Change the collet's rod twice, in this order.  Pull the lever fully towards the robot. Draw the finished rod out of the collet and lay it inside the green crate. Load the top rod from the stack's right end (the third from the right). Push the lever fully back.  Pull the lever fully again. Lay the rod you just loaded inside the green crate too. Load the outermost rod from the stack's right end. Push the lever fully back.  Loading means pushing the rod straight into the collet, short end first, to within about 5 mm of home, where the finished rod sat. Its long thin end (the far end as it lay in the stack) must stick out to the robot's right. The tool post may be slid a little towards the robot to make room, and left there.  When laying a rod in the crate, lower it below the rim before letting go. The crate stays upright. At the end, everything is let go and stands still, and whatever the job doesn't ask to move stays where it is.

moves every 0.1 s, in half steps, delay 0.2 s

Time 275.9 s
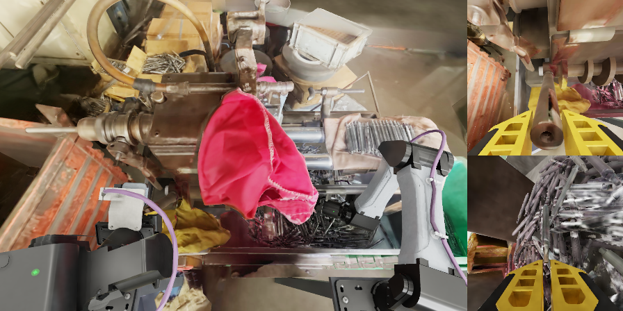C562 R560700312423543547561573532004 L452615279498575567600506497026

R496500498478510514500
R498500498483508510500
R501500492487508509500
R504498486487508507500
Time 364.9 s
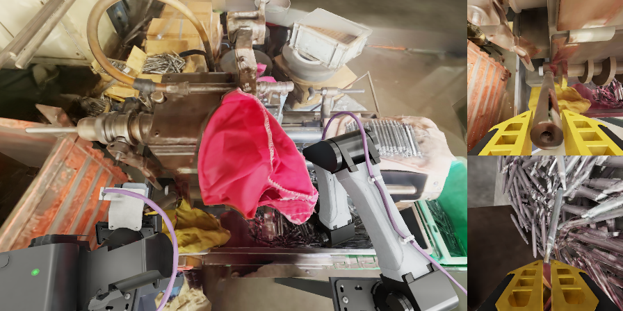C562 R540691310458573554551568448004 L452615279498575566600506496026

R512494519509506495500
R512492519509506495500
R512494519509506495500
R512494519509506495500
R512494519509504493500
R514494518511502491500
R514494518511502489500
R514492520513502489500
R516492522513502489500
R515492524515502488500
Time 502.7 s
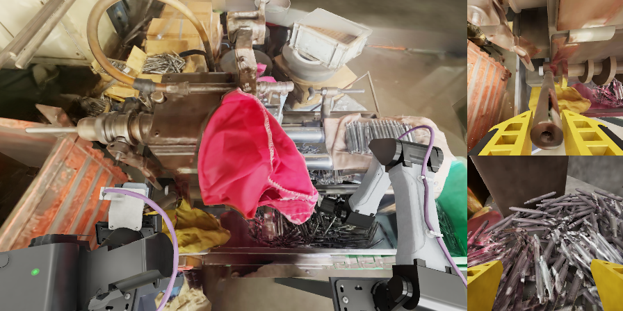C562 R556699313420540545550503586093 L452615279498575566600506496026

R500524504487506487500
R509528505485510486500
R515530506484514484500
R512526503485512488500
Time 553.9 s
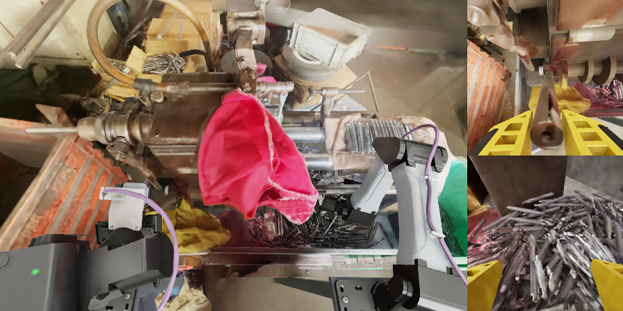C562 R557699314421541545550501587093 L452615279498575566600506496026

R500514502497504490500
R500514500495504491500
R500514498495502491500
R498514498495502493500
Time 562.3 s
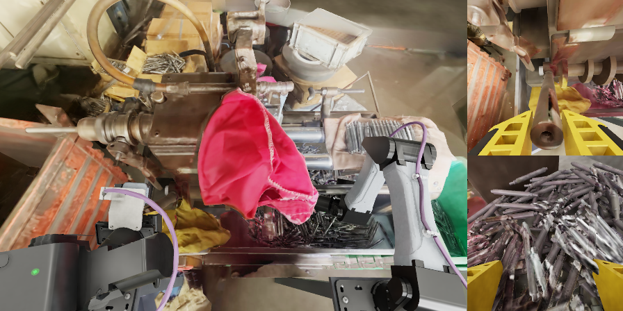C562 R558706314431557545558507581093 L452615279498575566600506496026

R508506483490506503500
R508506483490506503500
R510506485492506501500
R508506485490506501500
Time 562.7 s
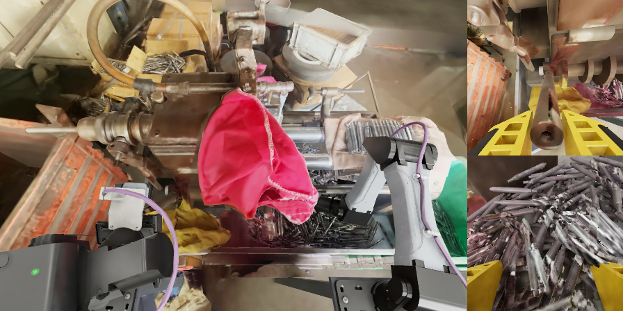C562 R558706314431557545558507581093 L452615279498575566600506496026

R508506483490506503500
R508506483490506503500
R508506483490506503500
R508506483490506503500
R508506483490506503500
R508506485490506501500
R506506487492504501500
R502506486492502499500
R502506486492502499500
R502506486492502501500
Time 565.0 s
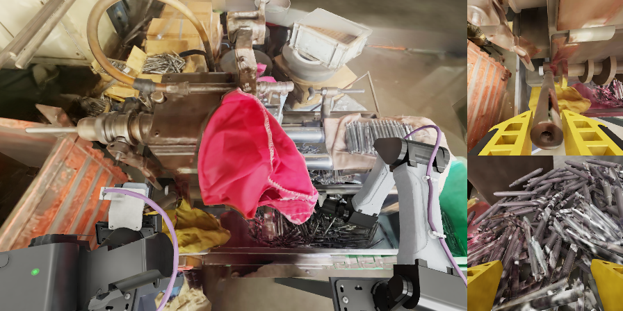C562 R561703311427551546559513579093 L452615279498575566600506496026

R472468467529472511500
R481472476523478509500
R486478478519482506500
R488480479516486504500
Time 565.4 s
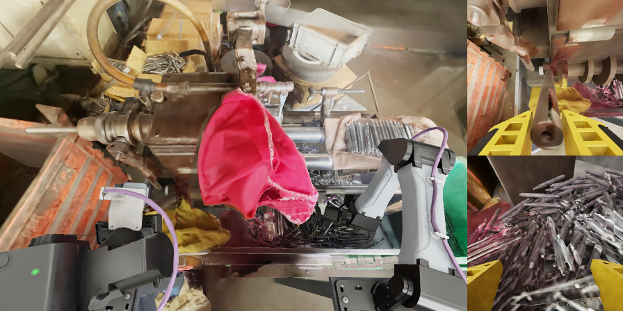C562 R558702304422547541551510586093 L452615279498575566600506496026

R490478481514488504500
R492480485514488504500
R493480489512488501500
R496482496514490502500
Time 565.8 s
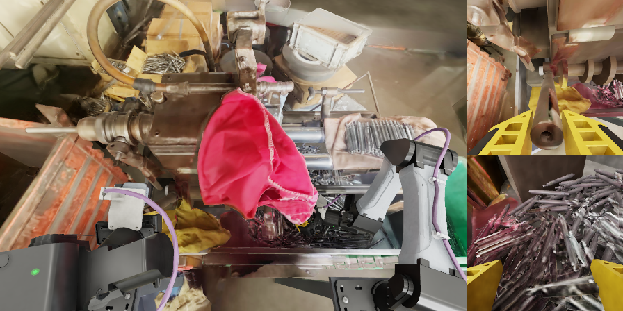C562 R558702300420547538547510588093 L452615279498575566600506496026

R496480500514490502500
R497480508514492502500
R499480512514494502500
R498480514514494502500
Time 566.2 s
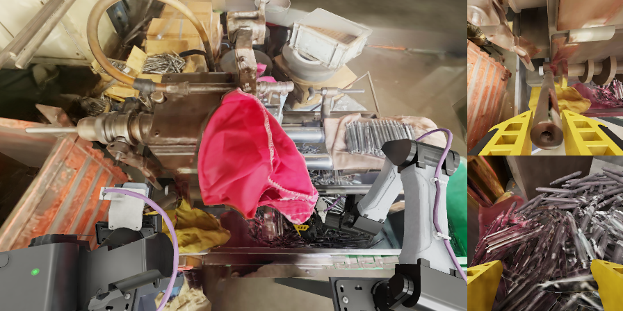C562 R557702297420548535545510589093 L452615279498575566600506496026

R498480516514494502500
R500482516514494502500
R500482516514494502500
R500480518514494502500
R500480518516494502500
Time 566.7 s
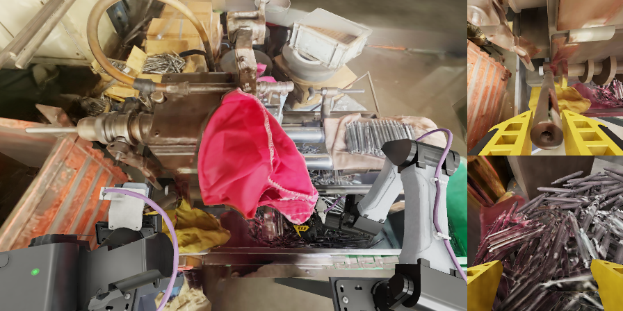C562 R557702296419548535545511589093 L452615279498575566600506496026

R500480520516494502500
R500480520516494502500
R500480520516496502500
R500480520516496502500
R519472512524496499460
R538462504533498496460
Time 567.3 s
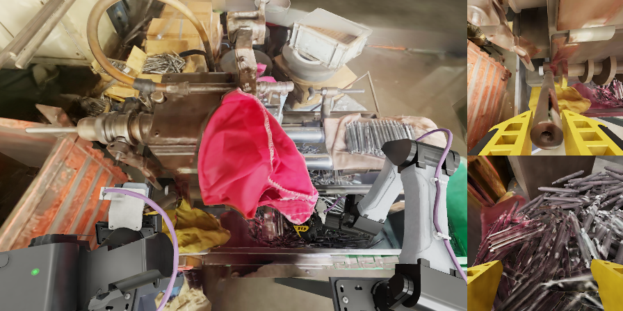C562 R557702296419548535545511589093 L452615279498575566600506496026

R554450506539500490477
R557442512546498487500
R556436520546496485500
R558436521542496483500
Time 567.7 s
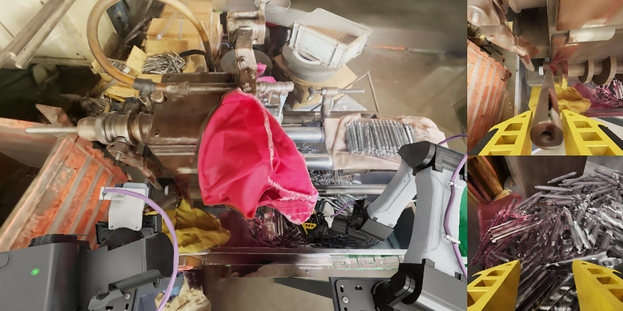C562 R563700294422548541549504587052 L452615279498575566600506496026

R555436514532498485500
R551438510522500486500
R546444501507502489500
R541450492495504489500
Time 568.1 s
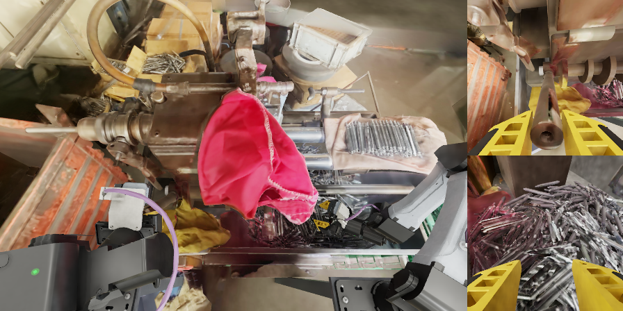C562 R574692296429548551552487584051 L452615279498575566600506496026

R538454484483508492500
R534456480475510493500
R533458475466512494500
R535460476460514496500
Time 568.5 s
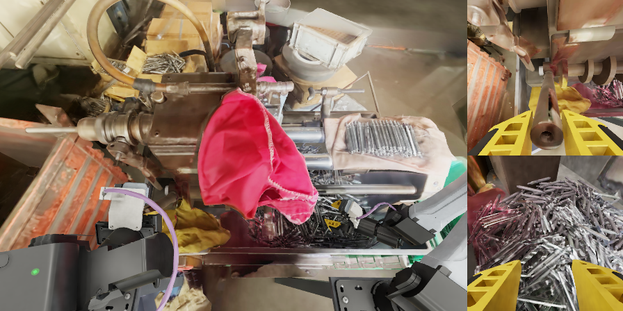C562 R581686293435555552557491582051 L452615279498575566600506496026

R535460474456518495500
R535460472456520495500
R534458470456522493500
R536456470457522491500
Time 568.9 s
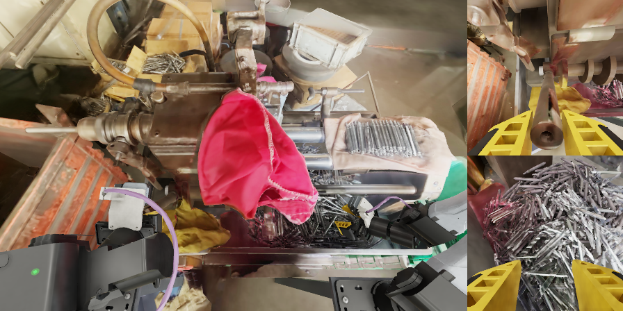C562 R586681290441566546563503577051 L452615279498575566600506496026

R537454472457522489500
R539454472459524487500
R540452470461526486500
R536452466462526484500
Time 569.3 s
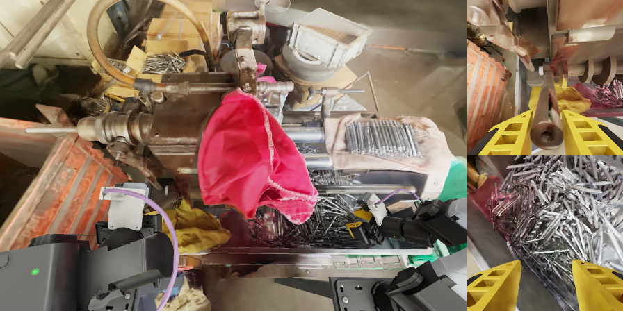C562 R593674285452580536574515566051 L452615279498575566600506496026

R536450464462526482500
R538448466464528480500
R536448462466530478500
R538446462468530476500
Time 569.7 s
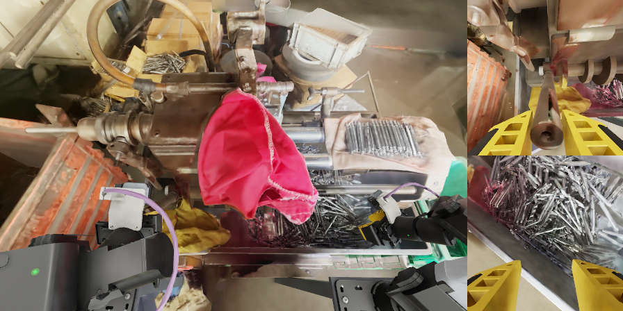C562 R598667280465590526584518551051 L452615279498575566600506496026

R555448472478540483500
R574448482487550489500
R591448492497558494500
R604442508503560492500
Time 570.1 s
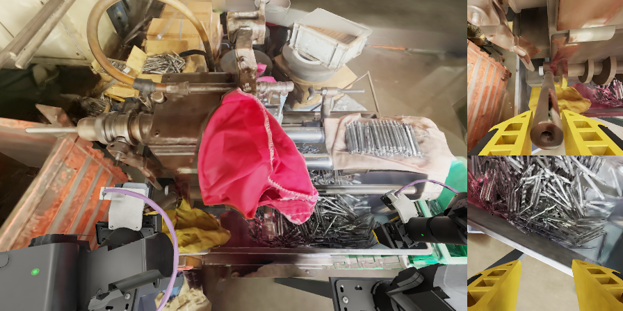C562 R605660275478596519594516530051 L452615279498575566600506496026

R608434508507558489500
R603428499507558489500
R602424489507558491500
R602422487507558491500
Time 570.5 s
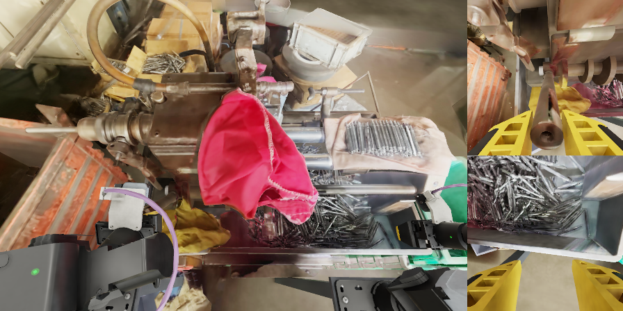C562 R619654273488596525599513496051 L452615279498575566600506496026

R583438497507552495500
R559452509508544497500
R542464517508540501500
R542468521508538501500
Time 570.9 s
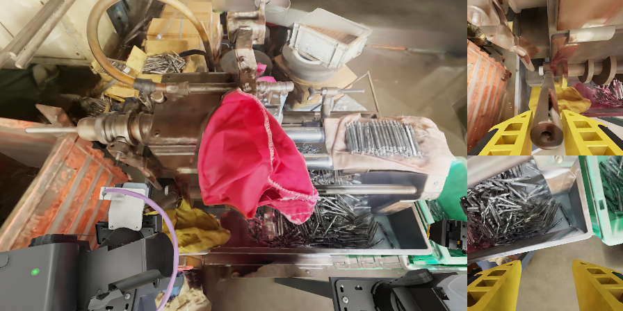C562 R630648271496596528594513470051 L452615279498575566600506496026

R550466524510540499500
R552466524510540499500
R550470524512540501500
R549472526512538501500
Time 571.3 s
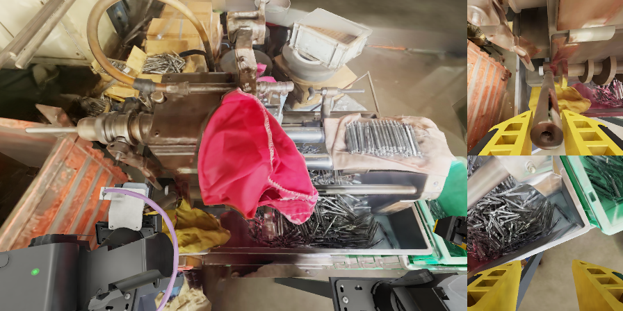C562 R633646271498596528584517449051 L452615279498575566600506496026

R547474525512538503500
R545476525514538504500
R547474525514540504500
R547474527516540504500
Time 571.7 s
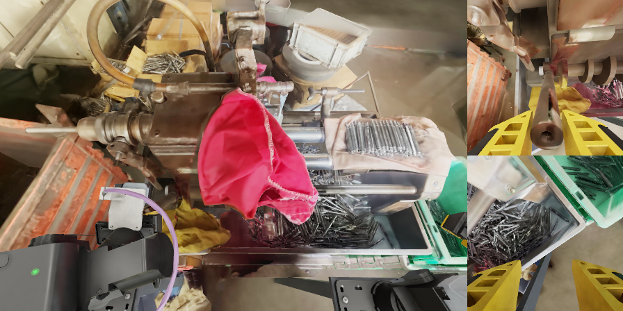C562 R637644272501596528571520432051 L452615279498575566600506496026

R549472530516538504500
R549472530516538504500
R549472530516538502500
R547472527518538504500
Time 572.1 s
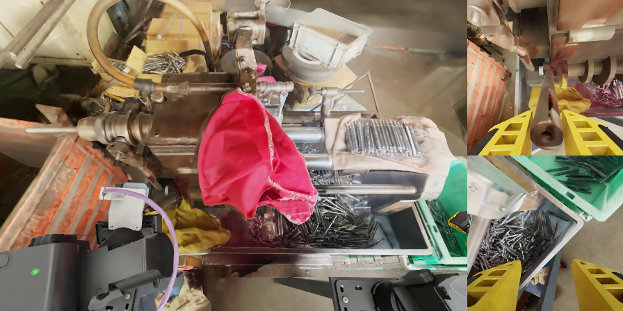C562 R641644273502596529556523420051 L452615279498575566600506496026

R547472527518538504500
R551472528518538502500
R551470530518538502500
R551472530518536502500
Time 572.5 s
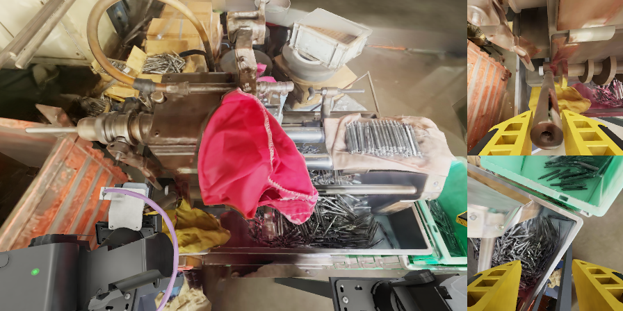C562 R644643274503595530537527411051 L452615279498575566600506496026

R555470528518536502500
R555470528518536502500
R555470528518538502500
R551470528518538502500
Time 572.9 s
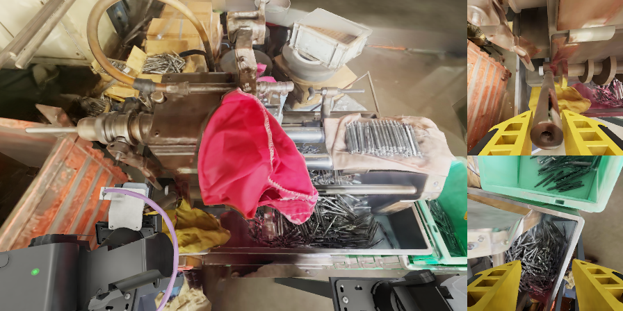C562 R649642275505595532514531406051 L452615279498575566600507496026

R551470526520536502500
R553470526520536502500
R555468526520536500500
R555468526518536500500
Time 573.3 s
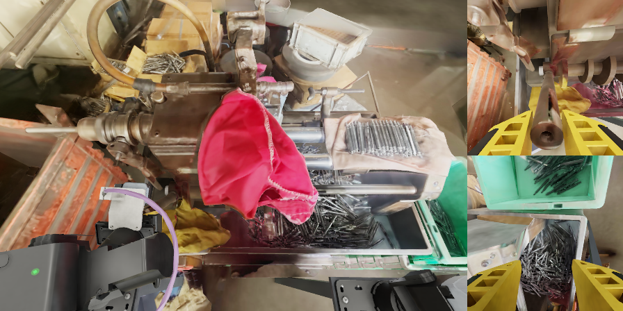C562 R652641276506594533492534406051 L452615279498575566600507496026

R555468526520536500500
R557468527520536502500
R557468527520536502500
R557468527520536500500
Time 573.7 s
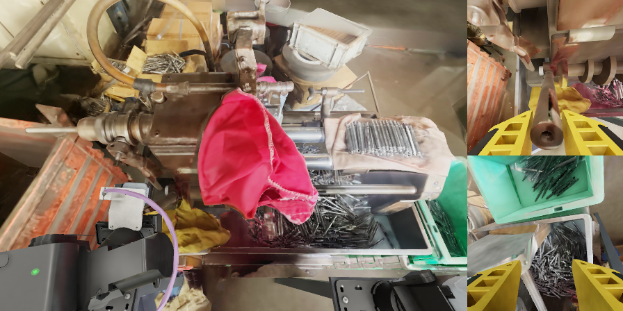C562 R656640276507593535471535411051 L452615279498575566600507496026

R554468524520536500500
R556468524520536500500
R560466525520536500500
R564464525520534498500
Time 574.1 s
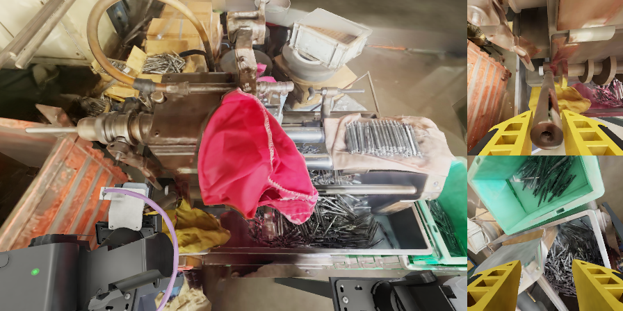C562 R659640276508593536451535421051 L452615279498575566600507496026

R562464525520534498500
R560466523520534500500
R560466523520534500500
R562466523520534500500
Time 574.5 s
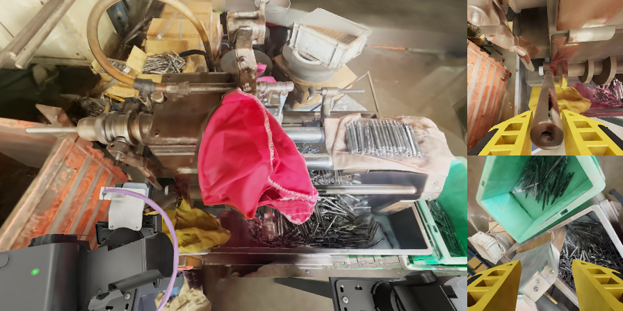C562 R663639277509592538434534433051 L452615279498575566600507496026

R574502540520540502500
R588538556521544506500
R595572569521548506500
R596584579521548506500
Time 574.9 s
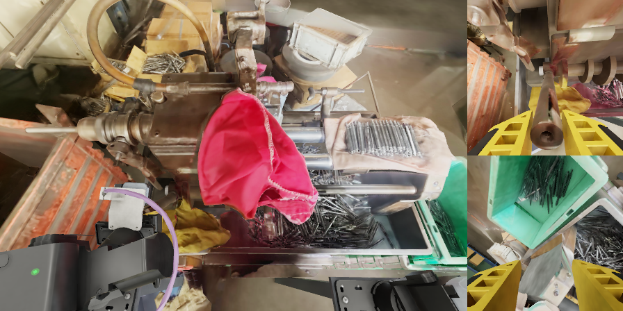C562 R669640277511591539420531448051 L452615279498575566600507496026

R591582585522550502500
R595582585522552500500
R579544565519536492500
R565506546513522487500
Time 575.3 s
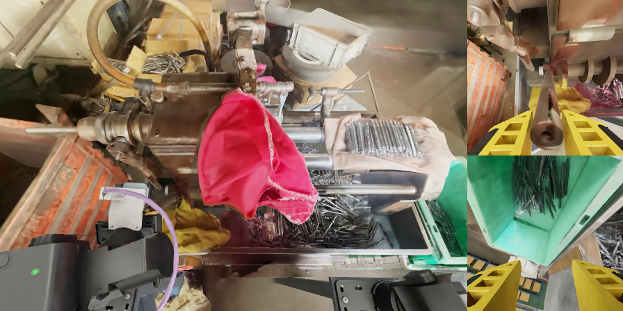C562 R676660284508591540406521473051 L452615279498575566600507496026

R555472532510508481500
R553464528508502479500
R547466527508498479500
R545468527506496481500
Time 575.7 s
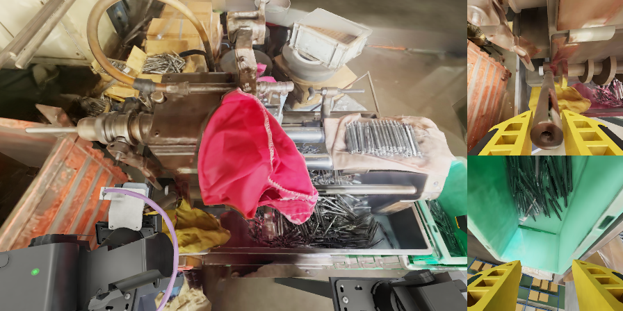C562 R679668288511590542402518488051 L452615279498575566600507496026

R543468527506496481500
R542470525506494481500
R542470525506494481500
R542470525506494481500
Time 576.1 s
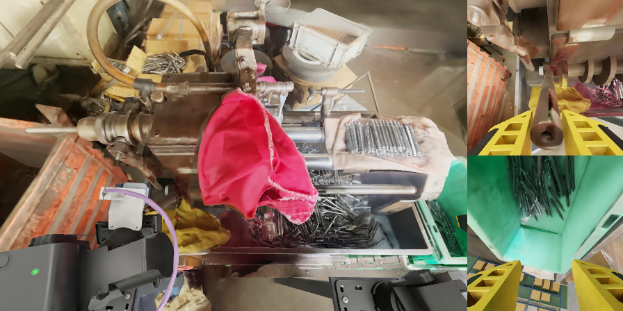C562 R680667288512590542402518489051 L452615279498575566600507496026

R540470525506494481500
R540470525506494481500
R540470525506494483500
R540470525506494483500
R538470524506494483500
R538470524506494483500
R538470524506494483500
R538470524506494483500
R538470524506494483500
R536472524504494482500
R526478519504494486500
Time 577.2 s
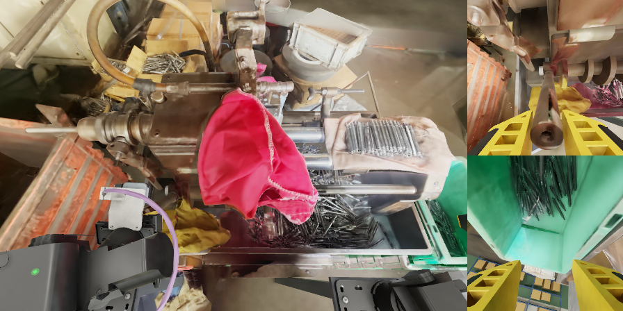C562 R682666288514589543403520489051 L452615279498575566600507496026

R515484514503496492500
R509488507501496494500
R508488505501496494500
R508490505501496494500
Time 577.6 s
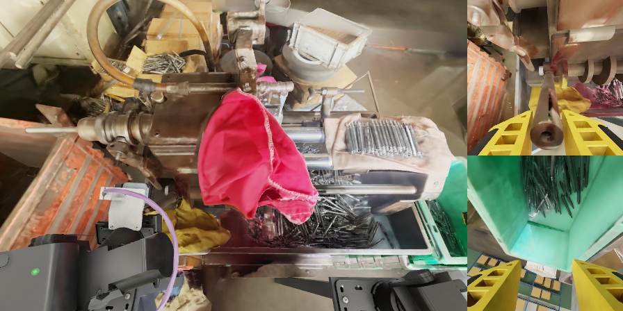C562 R684665290517588544404524488051 L452615279498575566600507496026

R508490505501496494500
R508490505501496494500
R508490505
R506490505
R506490505
R506490505
R504490504
R504492504
R504492504
R504492504
R504492504
R504492504
R504492504
R504492502
R504492502
R510536517506514505500
R516580534509530513500
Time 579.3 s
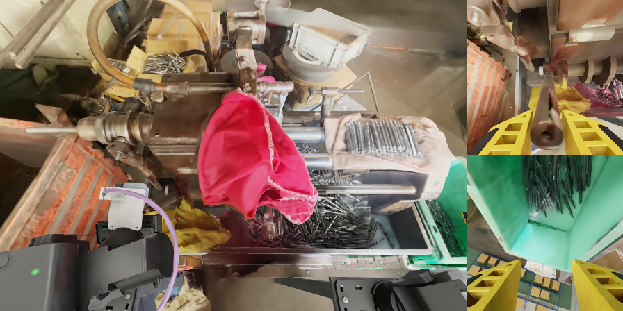C562 R684665291517588544404525487051 L452615279498575566600507496026

R513580530509528513500
R496566516504522515500
R492532497501516510500
R503512494502512504500
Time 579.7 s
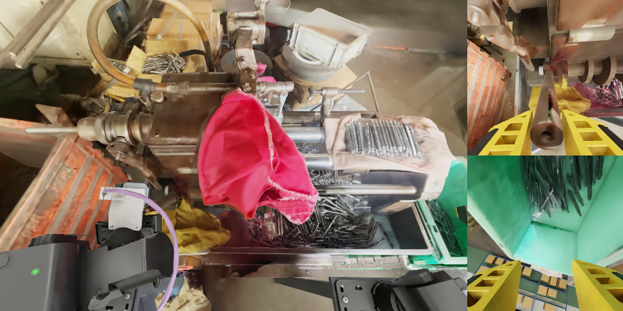C562 R686673295518587546403522496051 L452615279498575566600507496026

R501512492500508504500
R499514492500506504500
R497514492498506504500
R497514492498506504500
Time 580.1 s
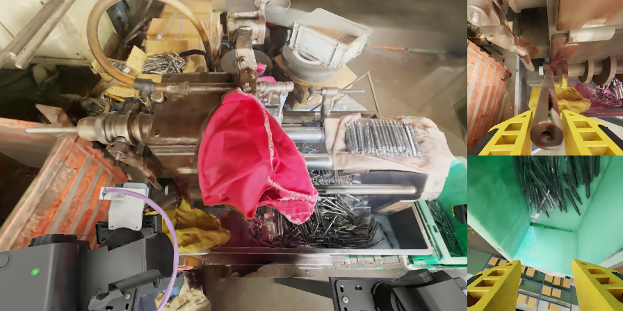C562 R687673296519587546402522498051 L452615279498575566600507496026

R497514492498506504500
R497514492500506504500
R497514492500506504500
R497514492500504504500
R495516491498504504500
R495516491498504504500
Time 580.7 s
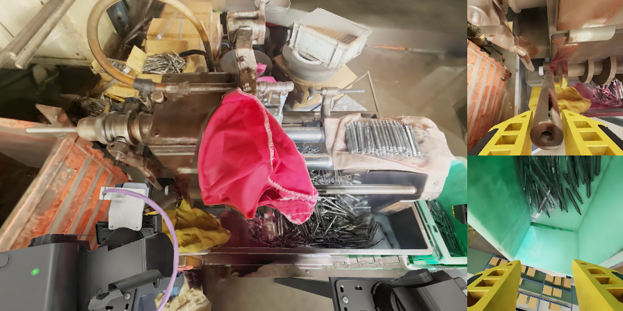C562 R687673296519586547403522499051 L452615279498575566600507496026

R510538503495508508473
R524560517493512511473
R522566519492510513486
R508582517490512521500
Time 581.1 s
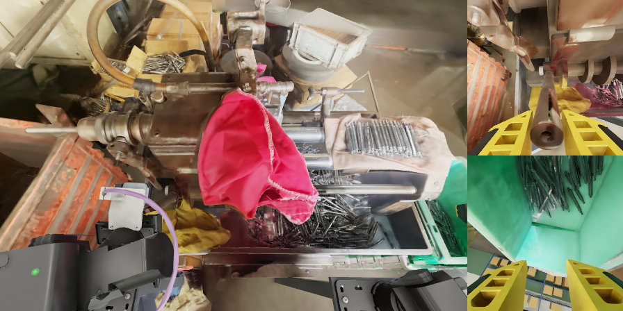C562 R691674297521586547403524501025 L452615279498575566600507496026

R501592512487514525500
R496584504489514525500
R486586496490510521500
R483588494490508519500
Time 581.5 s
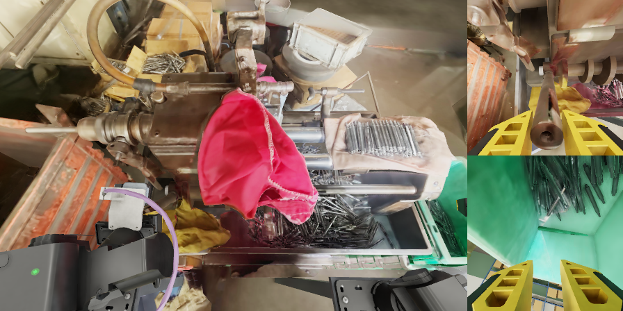C562 R698683303521587545402521504025 L452615279498575566600507496026

R483598492492506517500
R481604492492504515500
R473580489492504515500
R473572489492504513500
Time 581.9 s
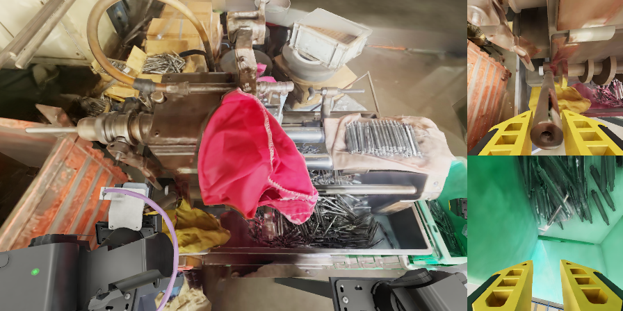C562 R700694304519588543402518506025 L452615279498575566600507496026

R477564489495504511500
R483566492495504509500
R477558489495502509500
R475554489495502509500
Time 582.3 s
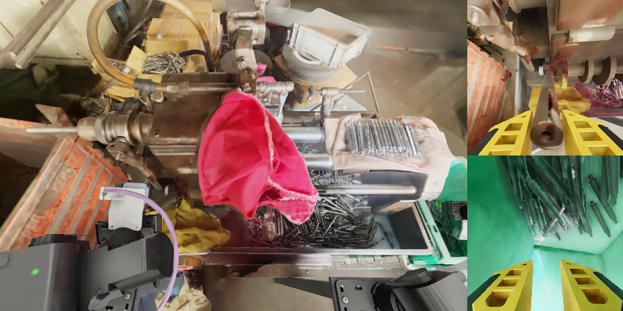C562 R699700304518589543402517506025 L452615279498575566600507496026

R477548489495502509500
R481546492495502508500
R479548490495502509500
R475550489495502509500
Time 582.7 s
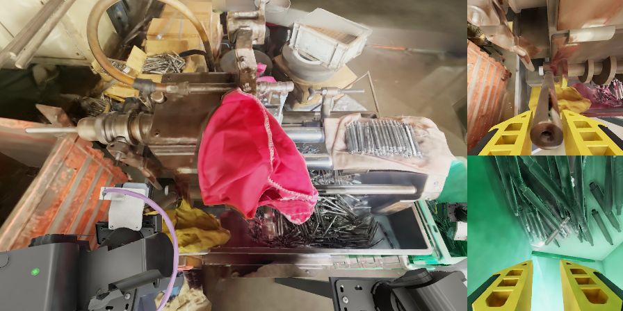C562 R699705304517589543402516506025 L452615279498575566600507496026

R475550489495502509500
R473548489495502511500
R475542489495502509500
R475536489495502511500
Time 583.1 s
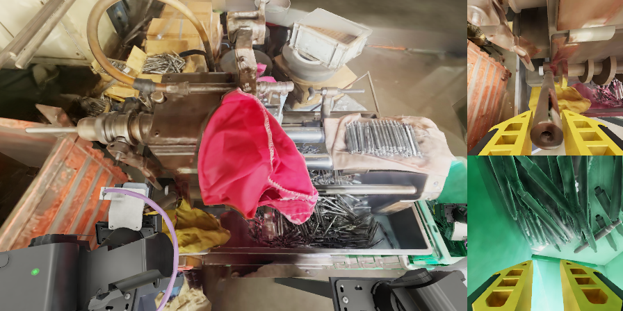C562 R700708304518589543402517506025 L452615279498575566600507496026

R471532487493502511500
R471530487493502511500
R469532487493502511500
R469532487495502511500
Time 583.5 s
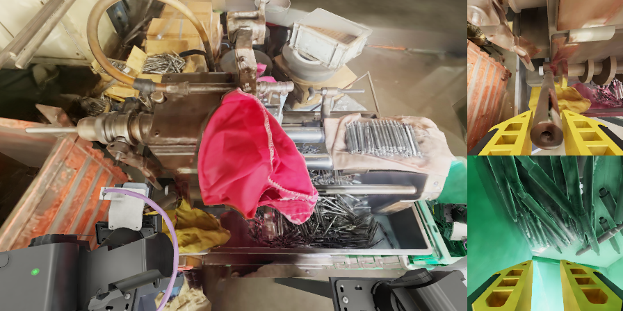C562 R700709305518588543402517506025 L452615279498575566600507496026

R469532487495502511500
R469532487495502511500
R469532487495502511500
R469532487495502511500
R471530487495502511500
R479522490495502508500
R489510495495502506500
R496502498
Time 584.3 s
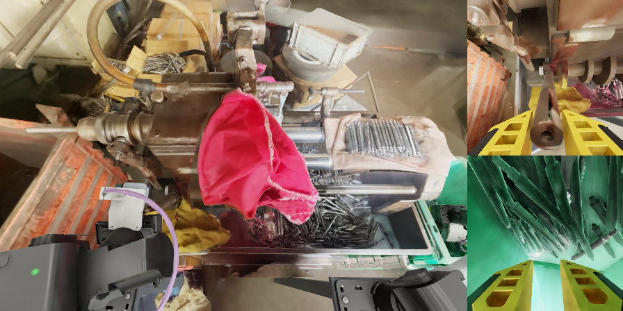C562 R697712303515590541401514506025 L452615279498575566600507496026

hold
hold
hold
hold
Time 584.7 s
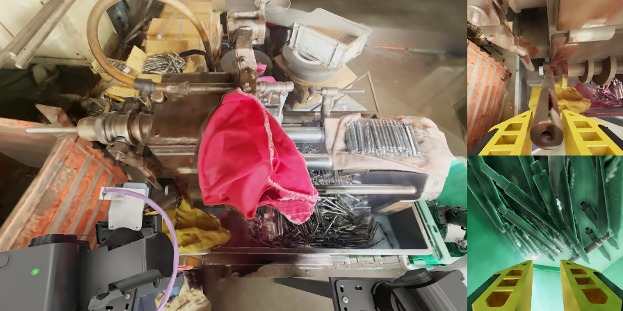C562 R697713303515590541401513507025 L452615279498575566600507496026

R478498498501500508500
R456496495502498518500
R438496493501496524500
R434488493503496527500
R451474503506496521500
